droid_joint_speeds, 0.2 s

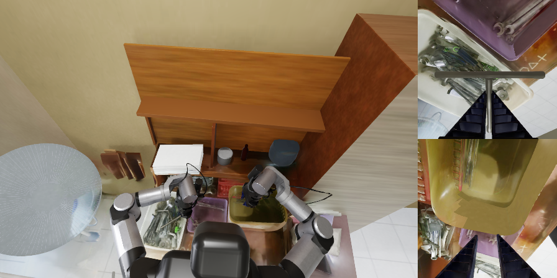R joints -68 -61 40 -101 -87 94 38, 397 -168 236, 7 13 -99, -96 -25 -10, 30. L joints -77 51 -63 -103 85 100 74, 325 158 169, -11 11 -99, -81 -59 2, 9. Camera -45 6 1303, 62 3 -78, 6 -100 2

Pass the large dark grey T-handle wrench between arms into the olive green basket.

[0.00, 0.05, 0.03, -0.51, 0.00, -0.05, 0.90, 0.71, -0.30, -0.17, -0.20, 0.29, 0.34, -0.11, -0.69, 1.00]
